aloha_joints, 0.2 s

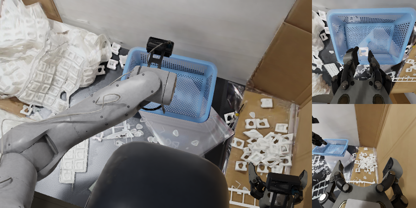R joints -127 -78 96 -136 -77 -6 15, 354 -238 221, 95 16 -25, 17 -99 -1, 121. L joints 41 -75 -39 -82 58 49 -80, 502 109 113, 35 5 -94, 9 -100 -2, 25. Camera 84 -18 1323, 28 9 -95, 31 -95 0
[0.721, -1.301, -0.685, -1.426, 1.018, 0.851, -1.394, 0.21, -2.214, -1.367, 1.684, -2.367, -1.347, -0.097, 0.260, 1.00]

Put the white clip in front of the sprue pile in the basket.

[0.718, -1.464, -0.687, -1.205, 1.006, 0.825, -1.247, 0.00, -2.214, -1.367, 1.684, -2.367, -1.347, -0.097, 0.260, 1.00]
